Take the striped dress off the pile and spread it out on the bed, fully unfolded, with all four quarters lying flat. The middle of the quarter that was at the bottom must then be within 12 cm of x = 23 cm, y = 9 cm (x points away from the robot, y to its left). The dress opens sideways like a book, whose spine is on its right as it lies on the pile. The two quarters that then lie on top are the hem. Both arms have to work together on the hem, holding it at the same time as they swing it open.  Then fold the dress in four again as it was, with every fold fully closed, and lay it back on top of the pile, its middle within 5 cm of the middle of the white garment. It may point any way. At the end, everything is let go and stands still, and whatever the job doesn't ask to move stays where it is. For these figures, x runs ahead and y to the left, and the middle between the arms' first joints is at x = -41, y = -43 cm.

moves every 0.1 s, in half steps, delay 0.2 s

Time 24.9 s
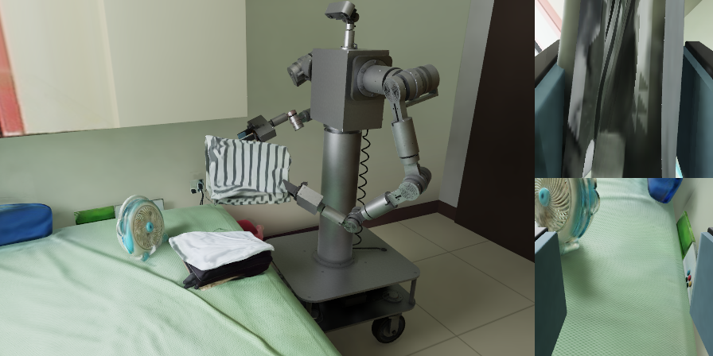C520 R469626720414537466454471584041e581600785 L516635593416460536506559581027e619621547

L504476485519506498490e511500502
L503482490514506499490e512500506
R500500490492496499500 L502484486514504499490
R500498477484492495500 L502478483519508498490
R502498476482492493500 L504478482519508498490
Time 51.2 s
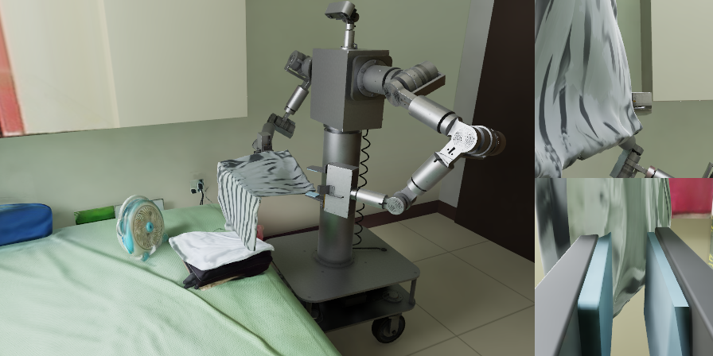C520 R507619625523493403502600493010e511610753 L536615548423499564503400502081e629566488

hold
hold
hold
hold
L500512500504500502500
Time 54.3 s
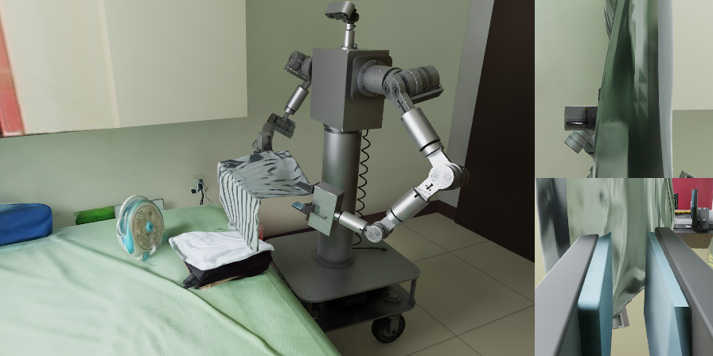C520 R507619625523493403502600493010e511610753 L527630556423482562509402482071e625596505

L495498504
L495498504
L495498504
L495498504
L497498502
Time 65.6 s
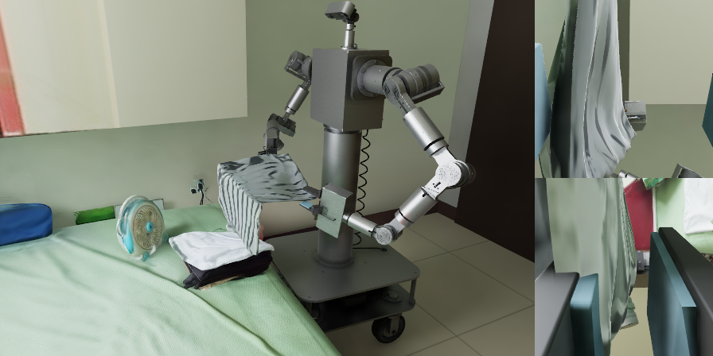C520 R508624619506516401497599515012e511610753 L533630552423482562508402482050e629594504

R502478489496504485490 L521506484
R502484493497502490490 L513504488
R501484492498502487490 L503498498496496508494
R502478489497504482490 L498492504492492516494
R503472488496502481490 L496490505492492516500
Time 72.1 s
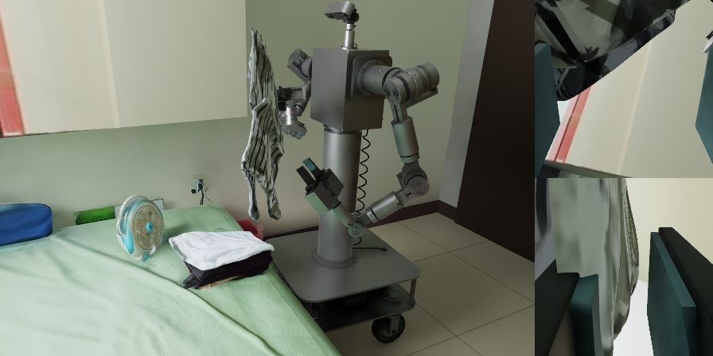C520 R511547577480470407597484484012e518600700 L532604559437423510543476587045e627621556

R500492497e469478496 L500492507494482505500
L501488514492470509500
L499488518492468509500
L498490521490468507500
Re470478500 L500492523494468505500
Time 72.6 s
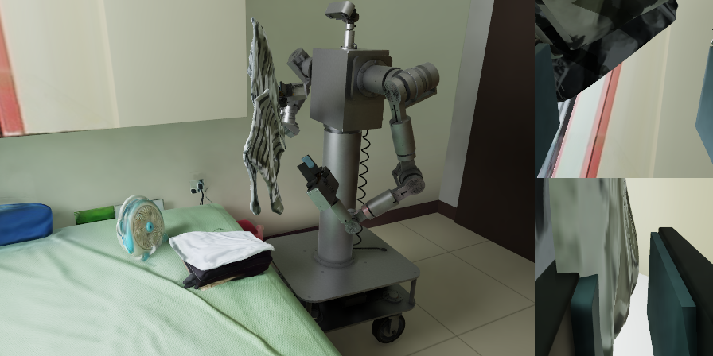C520 R511544575480468407597484484012e512595698 L532602561440420503527484595045e625621563

Re463472500 L499494526495470504500
L498496517497480502500
L496494515496480501500
L497494522493474500500e492500516
Re469472498 L497496520494480502500e492502503
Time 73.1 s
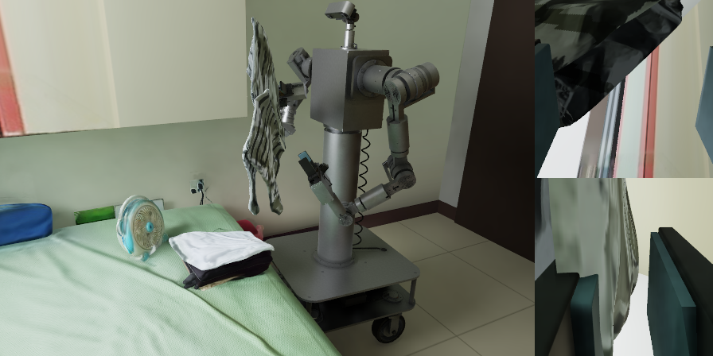C520 R511544575480468407597484484012e508593698 L532600567444417493502491600045e622621575

Re466470498 L497492520494480502500
L497490522494474502500
L496492518496480501500
L493488518496480501500e490500503
Re478476497 L494484519496474501500e486502501
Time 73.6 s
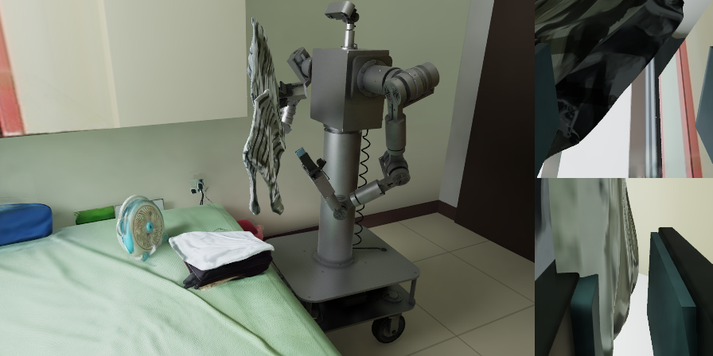C520 R511544575480468407597484484012e505590698 L531598573447416486479497598045e619621581

Re478476497 L494486519496480501500
L494486512496478501500
L491482514494474502500
L492484513496480501500e482502496
L491482512496480501500e486504488
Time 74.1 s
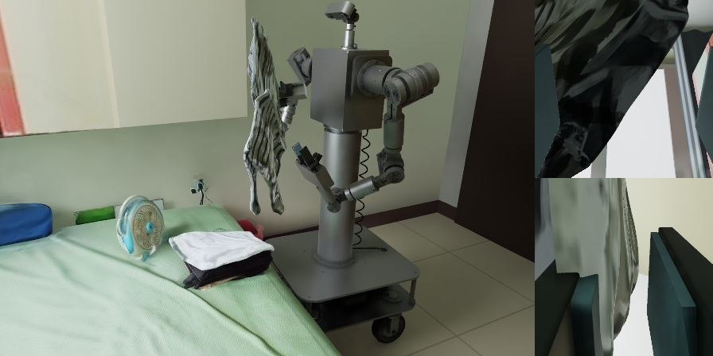C520 R512544575480468407597483485012e503588698 L530595577452415479458501591045e616620585

L491480514493476500500
L493482510496478501500
Re490488497 L493480508497478500500
Re490488497 L489478506496474498500e479500496
L491482504497478500500e478506481
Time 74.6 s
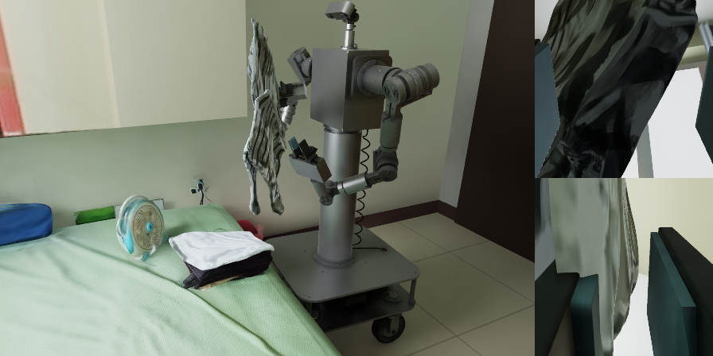C520 R511544575480468407597483484012e502587698 L528590580458414473439505579045e611619587

L490480507494478499500
L488478504493474498500
L493484500497480500500
L493486500499480498500e480502490
L490482500498476497500e479502486
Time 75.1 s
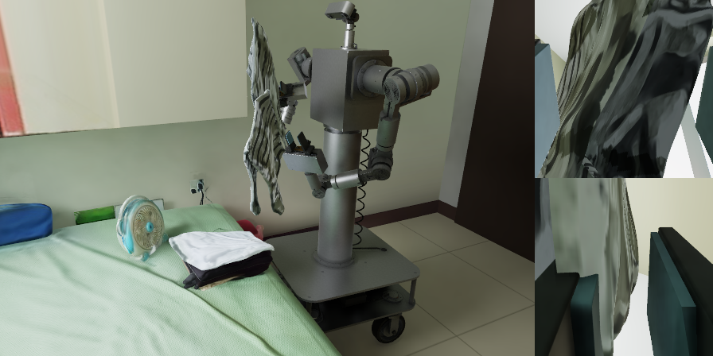C520 R512544575480468407597483484012e501586698 L525584582463413467422509562045e605619589

L493482500496480498500
L493486498498480497500
L492488496498480497500
L492488496499484498500e478502484
L493490498499486498500e481502482
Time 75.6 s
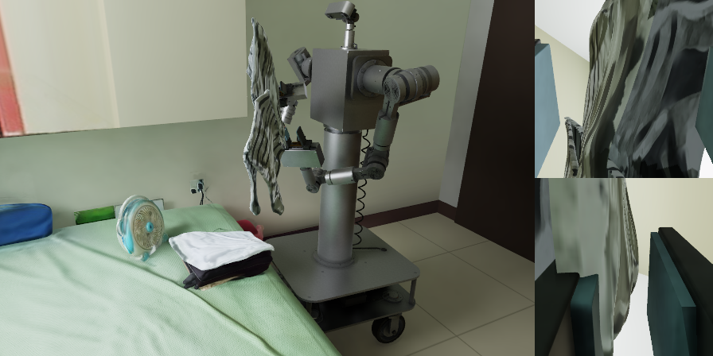C520 R512544575480468407597484484012e501586698 L523581581468413462411513544045e600618589

L496492498499486498500
L495492496499488498500
L495492496499488498500e484502485
L496492498499488498500e482502476
L496492501499492498500
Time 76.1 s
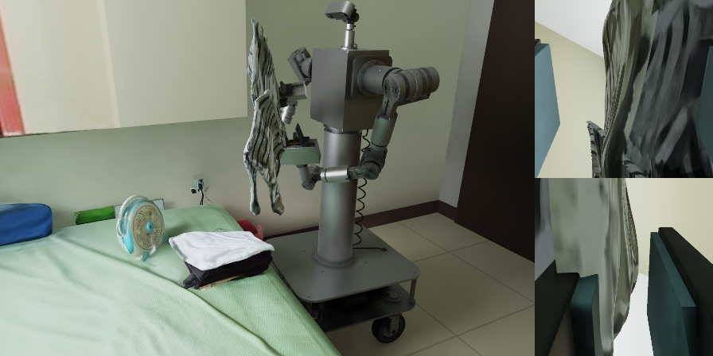C520 R512544575480468407597484484012e501586698 L521578580472413459406515531045e596618587

L498494497499492498500
L498496497499494498500
L497496500499494498500e482502476
L499496498500492500500e478502471
L497496500498496501500
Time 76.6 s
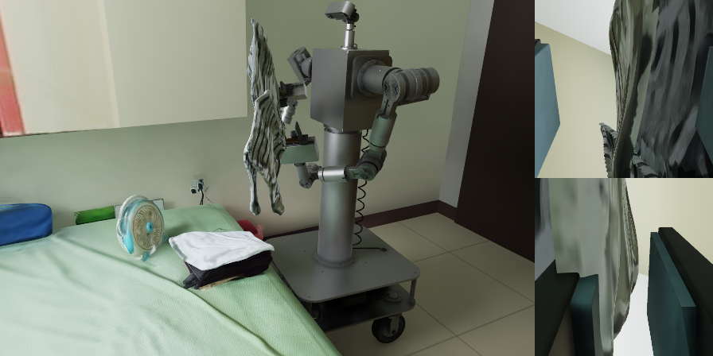C520 R512544575480468407597484484012e501586698 L520577579474414457404518523045e593618585

L496496498499494498500
L499496498499494498500
L499496498500494500500
L498496497500494500500e485498486
L498496497499494498500e485498484
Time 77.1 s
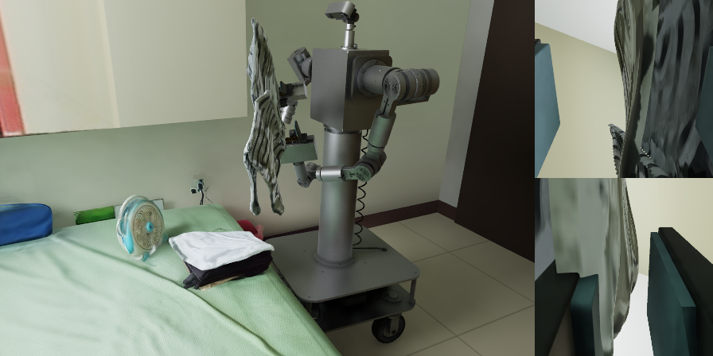C520 R512544575480468407597484484012e501586698 L520576579476413457403518518045e590618582

L497496500499494498500
L497496500500494500500
L497496500499494498500
hold
hold
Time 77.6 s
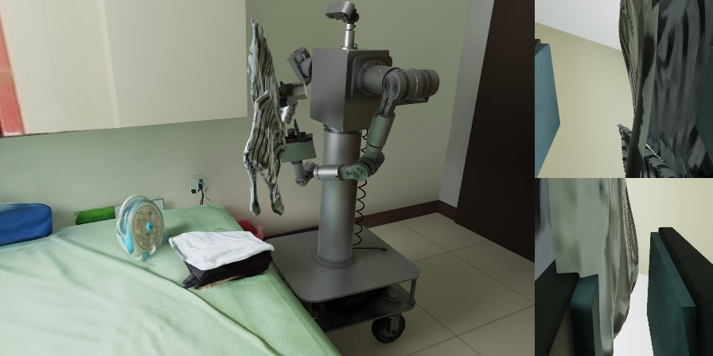C520 R512544575480468407597484484012e501586698 L519575579477413456403519512045e587617581

Le492500493
Le492500493
hold
hold
hold
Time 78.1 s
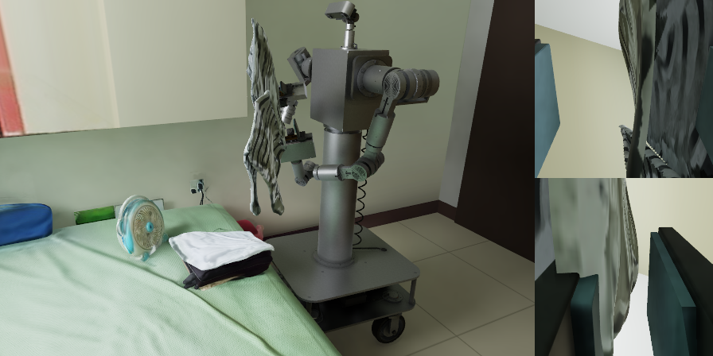C520 R512544575480468407597484484012e501586698 L519575579477413456403520511045e586617580

hold
L495490494500500500489
L492480489500500500489
L493478488500500500495
L493478488
L493480488
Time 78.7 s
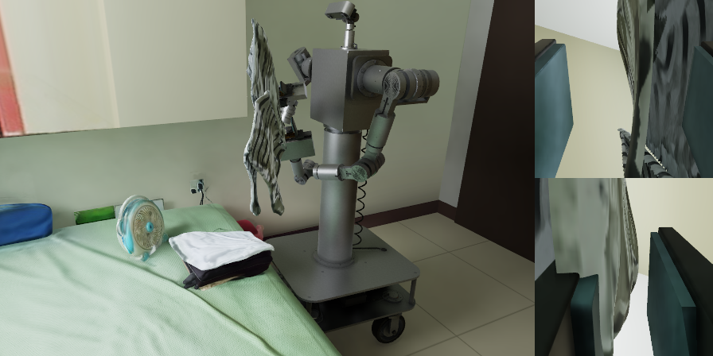C520 R512544575480468407597484484012e501586698 L518572577477413456403520511036e586617579

L493478488
L493476488
L493478488
L493478488
L494478489
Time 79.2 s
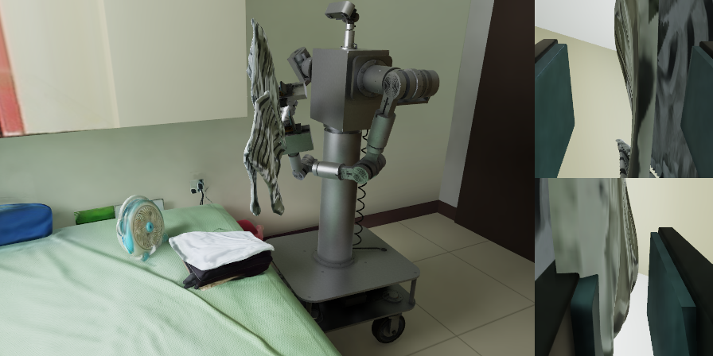C520 R512544575480468407597484484012e501586698 L516566574477413456403520511035e587618576

L494478489
L494478489
L496478488
L495476486
L496478488
